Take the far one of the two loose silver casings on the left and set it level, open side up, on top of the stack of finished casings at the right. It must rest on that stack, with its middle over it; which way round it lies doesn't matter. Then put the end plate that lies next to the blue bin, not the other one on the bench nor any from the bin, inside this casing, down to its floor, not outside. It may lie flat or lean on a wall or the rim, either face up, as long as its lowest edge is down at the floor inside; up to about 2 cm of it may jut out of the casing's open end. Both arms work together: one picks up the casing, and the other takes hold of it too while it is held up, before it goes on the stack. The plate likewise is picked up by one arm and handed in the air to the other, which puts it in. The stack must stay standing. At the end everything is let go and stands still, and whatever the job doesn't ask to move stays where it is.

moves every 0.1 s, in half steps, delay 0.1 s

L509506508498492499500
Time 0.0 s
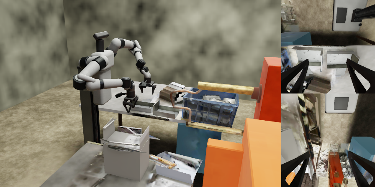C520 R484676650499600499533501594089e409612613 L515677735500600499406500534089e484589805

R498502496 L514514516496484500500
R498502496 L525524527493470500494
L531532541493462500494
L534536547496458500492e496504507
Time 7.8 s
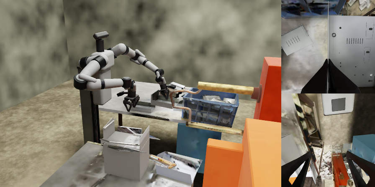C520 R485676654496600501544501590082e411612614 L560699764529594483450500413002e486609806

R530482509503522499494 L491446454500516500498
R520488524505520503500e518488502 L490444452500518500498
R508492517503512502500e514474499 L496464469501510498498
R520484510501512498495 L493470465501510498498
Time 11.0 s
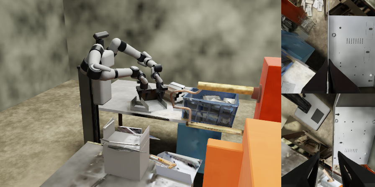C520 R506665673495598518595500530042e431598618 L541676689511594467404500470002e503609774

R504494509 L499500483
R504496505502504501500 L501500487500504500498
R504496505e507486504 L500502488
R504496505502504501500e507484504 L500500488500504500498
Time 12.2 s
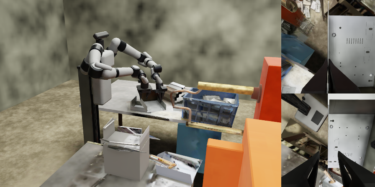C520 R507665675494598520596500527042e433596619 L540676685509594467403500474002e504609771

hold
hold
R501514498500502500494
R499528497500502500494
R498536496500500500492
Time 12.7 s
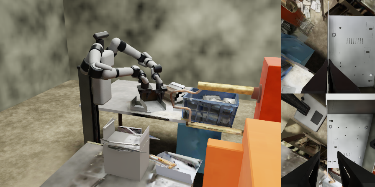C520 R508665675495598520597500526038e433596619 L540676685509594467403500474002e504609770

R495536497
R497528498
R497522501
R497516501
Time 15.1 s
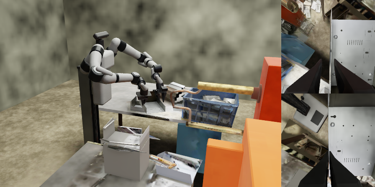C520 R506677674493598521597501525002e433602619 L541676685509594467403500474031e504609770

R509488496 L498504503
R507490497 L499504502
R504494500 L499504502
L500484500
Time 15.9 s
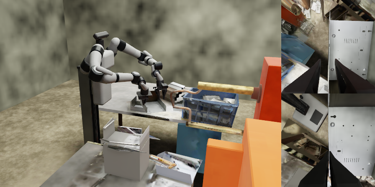C520 R507676673495598520597500525002e433601619 L541668685509594467404500474033e505606771

R492500479500504500498 L522468525499488494500e496476518
R482500456500508500498 L530486542497476493500e492492532
R475496438500510500498 L542496554496472491500
R473494429500512500498 L537506551495476492500
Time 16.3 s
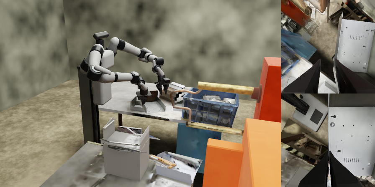C520 R505675668495598520597500523002e430599618 L546661690516593466407503464033e504602775

R473490437500512500498 L529512544496480495500
R474478444503512499498 L527516547495480497500
R476464448503514499498 L529516548496480495500
R480454445499516497498 L529520553496478495500e487494532
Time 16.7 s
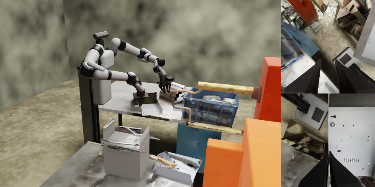C520 R500672656496598521599501514002e421592616 L553663699524591466413505451033e502603782

R484448446499514497498 L526526553496478495500e485492533
R483448447501514498498 L525530558499480494500
R480448448501514498498 L527530559499480494500
R476456443498514499498 L520538559498480496500
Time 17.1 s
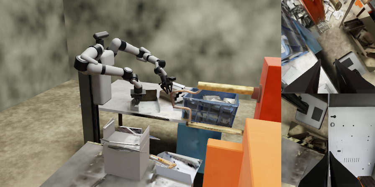C520 R497662646499598521600500504002e412583617 L558667709533588467421506439033e499603788

R474464439500514500498 L516540557498482496500
R473468437500514500498 L516538554496482495500e485494524
R472478431500512500498 L518538555496482495500e485490521
R471486421499514502498 L518536558498482496500
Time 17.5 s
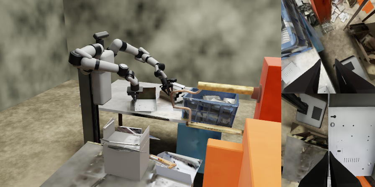C520 R492654634502598521600499496002e404576619 L561675719539586468430505429033e496604793

R469490424499514502498 L528532562499480494500
R471494428500514500498 L520538559498480496500
R470500430502512501498 L515540559498480496500
R468504426502512501498 L519536561499482497500
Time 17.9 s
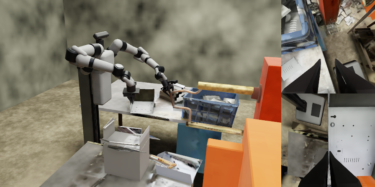C520 R487652619504598520599499488002e400572621 L565683730545584471440505420033e494603796

R467506428502514501498 L531522557498482492500
R469504429502514501498 L530524554495480492500
R471502428500512500498 L516542557498482496500
R470502427500512500498 L514544561499482497500
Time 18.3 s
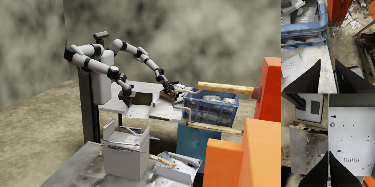C520 R482653607505598520598499482002e398571621 L571686738553581474450505414033e493603797

R469504429502512501498 L515542559499482497500
R467504428502514501498 L517540560498480496500
R469504429503514499498 L518540558496480495500
R468504431502512501498 L519540556496478495500
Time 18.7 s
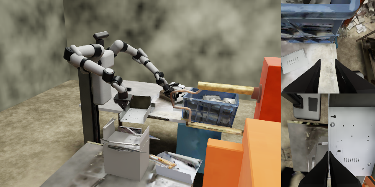C520 R477653593507598519597498474002e398572621 L574694749557579479461504408033e492606798

R468506431502512501498 L519542554498480496500e502518492
R472514443502510501498 L521546550498482496500
R477520450502510501498 L520550543495484497500
R483522466502506501498 L516546536497486498500
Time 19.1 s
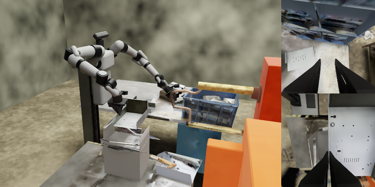C520 R471653579508598518594498466002e399573620 L579701761563577487475504403033e492610797

R488526474 L518550535497486498500
R488530474 L525554532497488498500
R487530475 L520552529497490498500
R488532481 L513548520498492499500
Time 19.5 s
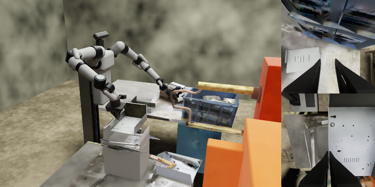C520 R469658573508598519594499465002e401576618 L584710769565575492485502401033e493618793

R492528486 L515542514499492497500e513526463
R497526486 L514534511499494497500e513520463
R496524488 L510526506498496499500
R497518489 L513514501
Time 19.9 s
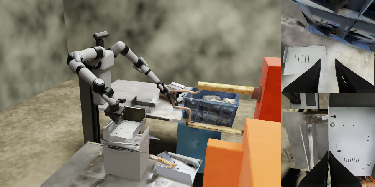C520 R467663571507598519594500465002e403579617 L587719773566575495492501400033e495623787

R496516491 L510512504499498497500
R497514489 L504516505
R495514490 L502516501500498500500
R495514492 L501512503
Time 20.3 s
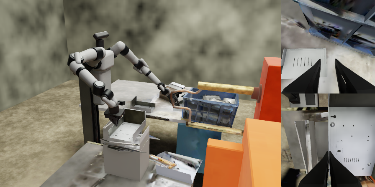C520 R467665570508598519594500465002e404581617 L589720774567574496493500400033e496625784

R497514493 L502512501
R498512492 L502512504500500500500
R496512491 L500512504
R496510491 L499510502500500500500e507500481
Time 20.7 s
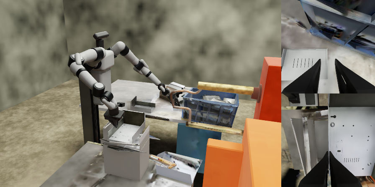C520 R467668569508598519594500465002e405582616 L590721775568573496495500400033e496627782

R497506493 L497508501e505498484
R498504496
L508494495
L505496496
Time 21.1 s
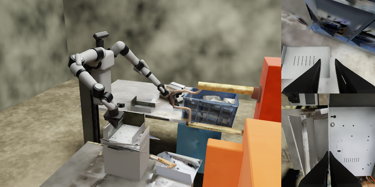C520 R467668568508598519594500465002e405583616 L589723776567574497495501400033e497627780

L504496493
L504496498
hold
hold
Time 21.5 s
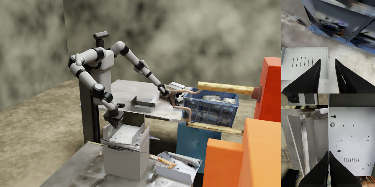C520 R467668568508598519594499465002e405583616 L589723775567574497495500400033e497627780

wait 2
R500506500 L501512498500500500491
R500512500 L499522497500500500491
R500510500500502500522 L495526497502500501494
R501506503503500499522 L490526496
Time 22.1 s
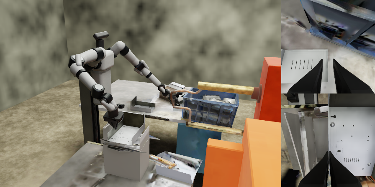C520 R467670568509598518593498465007e405584616 L591724775568573496495500400024e498628777

R501502503502500501517 L491524499
R495506504 L493520500
R496508507 L493520500
R494508506 L493520500
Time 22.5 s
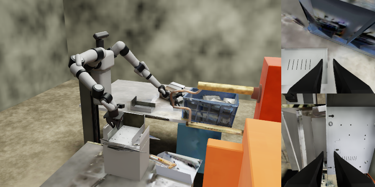C520 R467669567510598518593497465023e406584616 L591726775568573497495500400024e498630774

R497482505 L492522502
R498458503 L490522501
R499442502 L488522500
R496440495 L489518498e501508484
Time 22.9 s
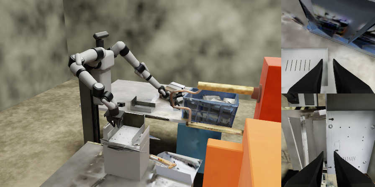C520 R468664568509598519594498465023e405582616 L591728775569573497495500400024e499631770

R495450497 L490516501
R497460501 L494512501
R497470501 L496510500
R497474501 L490514501
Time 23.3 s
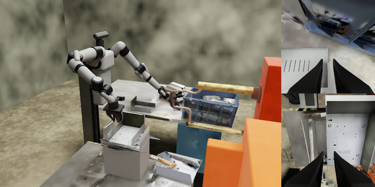C520 R467656568509598519593498464023e403578617 L592729775570572497496500400024e499632769

R497478501 L487520499
R497480501 L488516500
R497484501 L488516500
R497484501 L490512496
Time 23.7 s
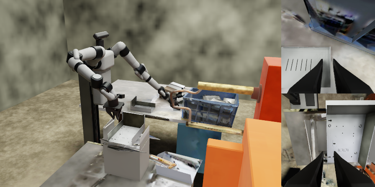C520 R467653568509598519593498464023e402577618 L591730776569572498496501400024e498633769

R497484501 L490514496
R498484499 L492512498
R497486501 L490514496
R497492501 L489512495
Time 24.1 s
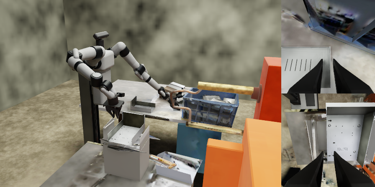C520 R467651568509598519593498464023e402576618 L591731776569572498496501400024e498634769

R497494501 L490512496
R497498501 L492508498
R497498501 L493508500
L494506501499500502476
